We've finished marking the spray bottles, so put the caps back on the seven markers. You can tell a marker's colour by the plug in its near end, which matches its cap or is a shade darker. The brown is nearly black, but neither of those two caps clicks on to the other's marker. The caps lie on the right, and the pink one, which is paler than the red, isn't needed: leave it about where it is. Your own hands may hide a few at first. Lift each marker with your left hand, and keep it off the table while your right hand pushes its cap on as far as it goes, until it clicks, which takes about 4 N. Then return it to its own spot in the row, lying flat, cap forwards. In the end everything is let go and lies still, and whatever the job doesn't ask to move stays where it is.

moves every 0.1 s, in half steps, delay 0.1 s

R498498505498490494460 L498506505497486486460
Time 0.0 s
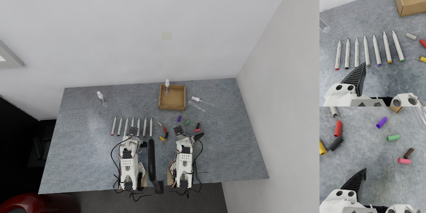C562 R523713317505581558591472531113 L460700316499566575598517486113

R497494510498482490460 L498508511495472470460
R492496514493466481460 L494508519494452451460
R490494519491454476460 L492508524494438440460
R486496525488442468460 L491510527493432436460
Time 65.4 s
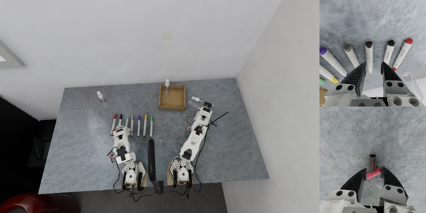C562 R546719334497600499592502460023 L442717327488591540401484506024

L504502499
hold
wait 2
R498514501502494499500 L499516496
R494530502502488499500 L495532493496500501500
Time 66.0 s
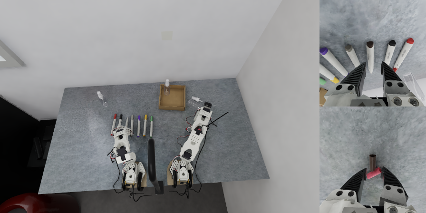C562 R546719335498600500592502460023 L443717327488591540401484506024

R493532498500492500500 L497534493
R493528494 L497524497
R500514496500500500476 L494510500500500500476
R506506498500500500476 L492502501500498500477
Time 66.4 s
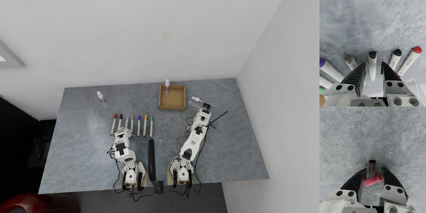C562 R546723335499600502593502463019 L443722327488591540401484507019

R504502499500498500486 L494502500498498501486
R501502497500500500490 L493502498498498501490
R499490496498500501490 L495488498498498501490
R499474496498500501490 L494474496498498501490
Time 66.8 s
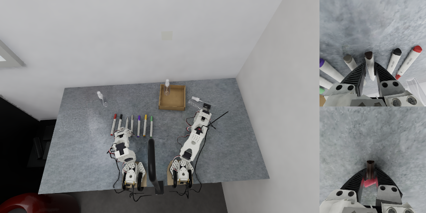C562 R547723335499600502593502463010 L443722327488591539402484507011

R492458501500484500490 L508462503504500499490
R486450509504466499490 L520456514511500496490
R477460524507436495490 L539470519517500494490
R466472534508412493490 L553484521520504490490
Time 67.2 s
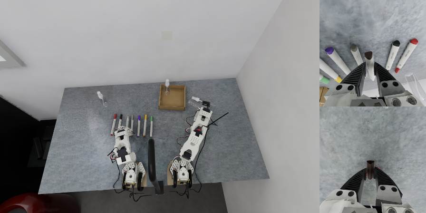C562 R545716335499600502598502480010 L446716328490590542401486506011

R460480536509404490490 L561494513517506487490
R458484537511404489490 L561496509516506485490
R455486534510404488490 L560498507515506484490
R452486531510404488490 L561498503514506482490
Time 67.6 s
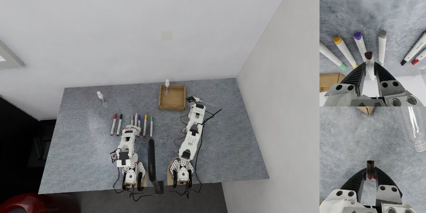C562 R538712342501600507588496547010 L458715330500586552400495508011

R449488530510404488490 L561498498514506480490
R448488526508404486490 L560498494512506481490
R447488524510404486490 L560498490509508479490
R446488521509404484490 L560500488509508478490
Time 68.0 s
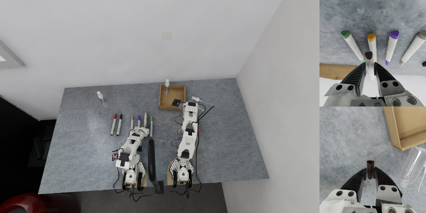C562 R528710347501599514536487592010 L471715330514580558401508512011

R442488517511406483490 L558502483506508476490
R442488516511406483490 L555504477502508476490
R442488511510406481490 L554504473500510477490
R441490507512406481490 L555502471500512477490
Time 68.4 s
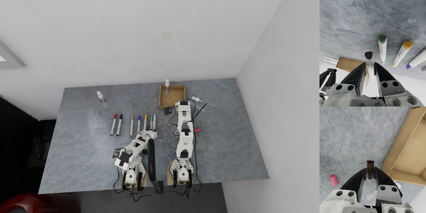C562 R517708350499598520466481592010 L483715326531573561405525518011

R440490506512406481490 L551502466497512475490
R441490501512406481490 L549504465496510474490
R441496492511406479490 L536504471497508480490
R441500484511408479490 L523502481496506489490
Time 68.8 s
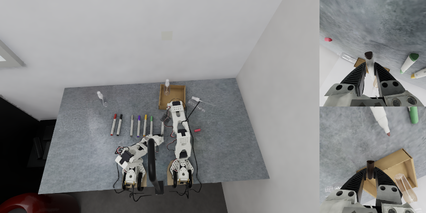C562 R506706351496596527413483547010 L494715320548566557413542524011

R457502476508436486490 L510500492498504494490
R473508469503464492490
R487506477501486497490
R494506483
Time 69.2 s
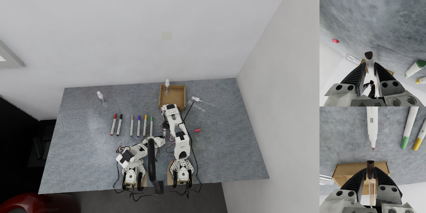C562 R498706348492595531401489509010 L496715318551565556415545526011

R497504493
R497502497
R495502498
R495500498
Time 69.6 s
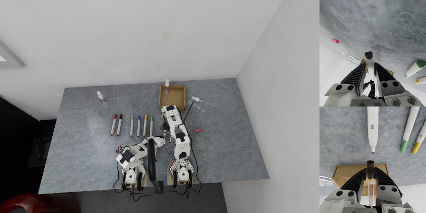C562 R498706347492595531401489508010 L496715318551565556415545526011

R497502497
hold
hold
hold
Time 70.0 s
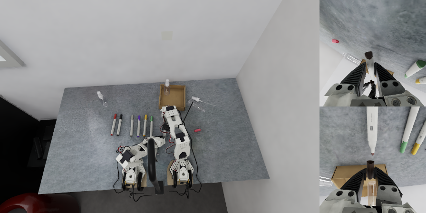C562 R498707346492595530401489507010 L496715318551565556415545526011

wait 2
R496502495
R493504488500498500490 L502500499
R493504488
R497502493
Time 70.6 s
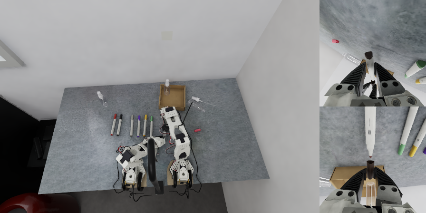C562 R497707345491595531401489506010 L496715318551565556415545526011

R500502494
R499502492
R499504485498498501490
R499506481
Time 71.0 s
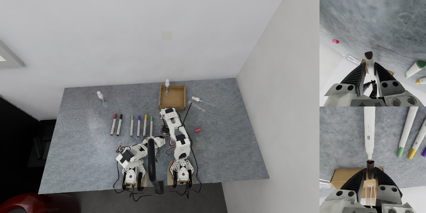C562 R496707343491595530401489505010 L496715318551565556415545526011

R499508475497498499490 L500494506503498497490
R499510470495498498490 L500490511505496496490
R498512473 L499492509
R496516472494498500490 L500496506
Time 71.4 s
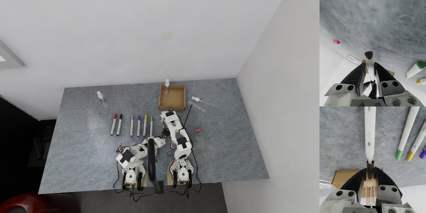C562 R497707341490594534401487505010 L496716318552565555415545526011

R496522467491498499490 L500496506
R498520471 L501494508
R498518473 L501492508
R497520469494498500490 L501492508
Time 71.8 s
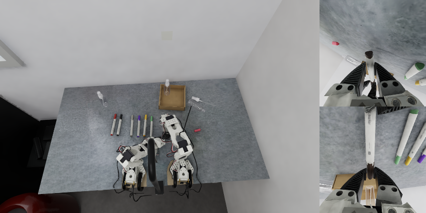C562 R496709337488593534401486504010 L496716317551566554414545526011

R498520473493498498490 L501492508
R498518477490496495490 L503492507
R499516479488496496490 L503492507
R499516479488498496490 L502492506
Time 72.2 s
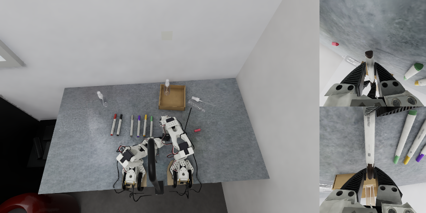C562 R496709337487592537401484505010 L496716317551567554414544526011

R500518478487498494490 L502494506
R499518479488496496490 L502494506
R499514481490496495490 L501494504
R500514483490498495490 L501494504
R500514483490498495490 L501494504
R501512485490498497490 L501496504
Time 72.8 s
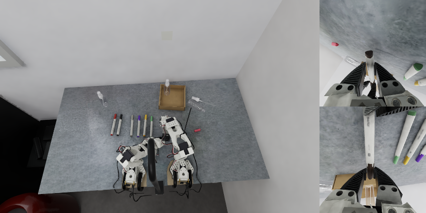C562 R496709336487592537401484504010 L496717317551567554414544526011

R505502496490498495514 L501496504
R507492508489496493514 L502494506
R506480511492498495512 L502494506
R506450532511502502500 L494520483491504510490
R507446529510504503500 L479518495494500517490
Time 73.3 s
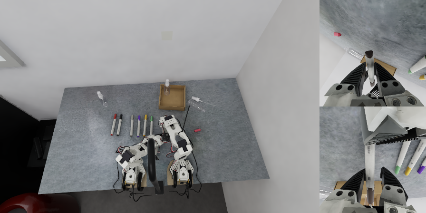C562 R496710333492597524400491503023 L497712320554560559416548527011

R507442529510504503500 L463516510495496526490
R523462526512512504500 L439508530498488535490
R540484521512520504500 L422500542500486540490
R551492515510524503500 L415496541498486541490
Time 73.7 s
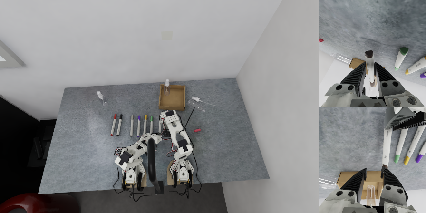C562 R498703336492596525401491506023 L487715324537571560407531521011

R554494512510526503500 L412498533493488539490
R553496510510526503500 L408500522486488537490
R552496508509526501500 L405504515481490535490
R543496507509522501500 L405504504478492532490
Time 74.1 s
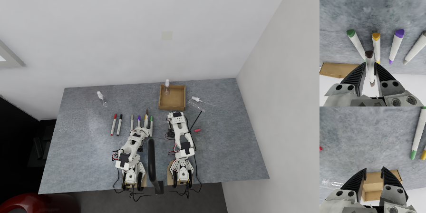C562 R508705335496597526403490522023 L469714330511581558401505512011

R535494508509518501500 L406506495476494526490
R523492510509512501500 L414510488476494522490
R513488512511506500500 L418514480474496516490
R509488514511504500500 L439514480478498510490
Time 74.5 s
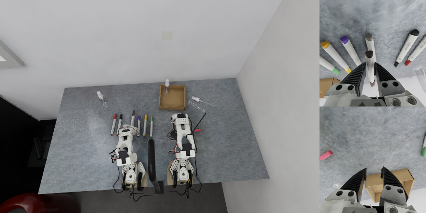C562 R512706335498597526405490530023 L450716329493589545401488509011

R509488514509504501500 L460510485485498506490
R509488512509504501500 L483522489492500501490
R509488512509504501500 L498534494
R506492511506502500500 L502530495
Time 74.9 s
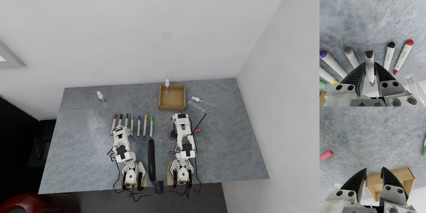C562 R513705335498596527405489531023 L442719327488592538402484508011

R503494507 L503524490
R501498504 L503516492
R501498504 L502512493
L502508495497500499514
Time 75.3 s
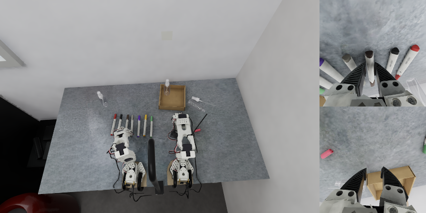C562 R513705335498596528405489531023 L442722327488592538402484509011

L502504495497500499509
L508500493495500498507
L512496493494502496500
L509480496497502499505
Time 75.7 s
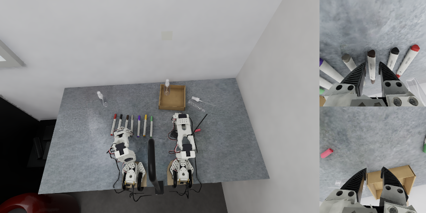C562 R513705336498596529406489531023 L442722327488592538402484508020

L504466500500502500505
L504460500
L503458503
L504464500
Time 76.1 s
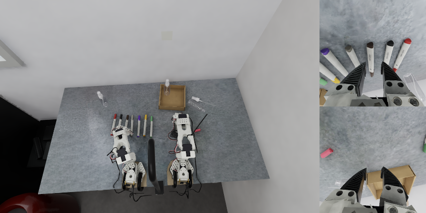C562 R513705336498596529406489531023 L442715327489592537402485508024

L504468500
L506482500
L507494502
L506502500
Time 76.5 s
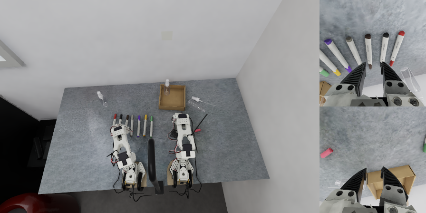C562 R513705336498596529406489531023 L442710327489592538402484508024

L504502499
L506502498
L506502498
hold
hold
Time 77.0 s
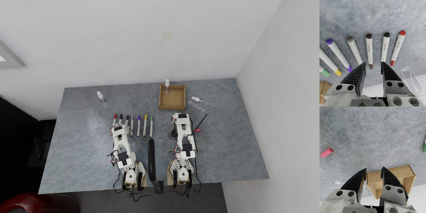C562 R513705336498596529406489531023 L443710327489592538402485509024

hold
hold
hold
hold
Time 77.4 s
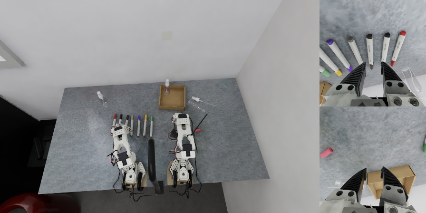C562 R513705336498596529406489531023 L443710327489592537402485509024

hold
hold
hold
hold
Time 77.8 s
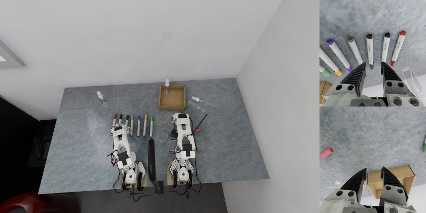C562 R513705336498596529406489531023 L443710327489592537402485509024

hold
hold
hold
hold
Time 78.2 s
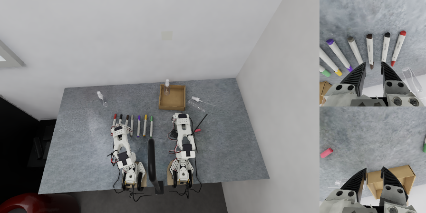C562 R513705336498596529406489531023 L443710327489592537402485509024

done
